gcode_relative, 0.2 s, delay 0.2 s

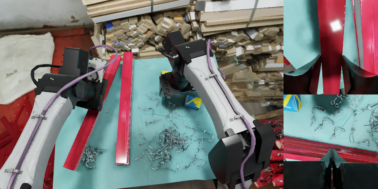R 410 -105 115, 3 2 -100, -99 -11 -3, 0. L 398 131 123, 32 -17 -93, -38 -92 4, 39. Camera 148 -5 764, 38 -3 -92, -10 -99 -1

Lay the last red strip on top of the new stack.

T1 G91 G1 X0.2 Y-0.7 Z0.4
T2 G91 G1 X0.3 Y-27.1 Z-22.0 A0.1 B0.4 C2.0 S26.7
